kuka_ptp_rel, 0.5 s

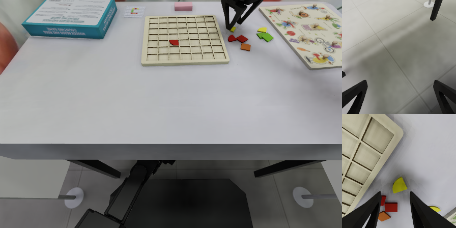R joints -104 26 118 -74 -110 -6 75, 656 -158 26, -1 -1 -100, 60 -80 1, 43. L joints -9 -4 -21 79 -11 -10 -17, 445 44 -377, 68 -37 -63, -56 -82 -12, 99. Torso joints 200. Base. Camera 217 26 274, 49 0 -87, -1 -100 -1

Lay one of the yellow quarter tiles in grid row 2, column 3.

R: PTP_REL {A1 0.71, A2 0.35, A3 -1.29, A4 0.05, A5 0.62, A6 -0.08, A7 0.28}
R: GRIP(43.9)
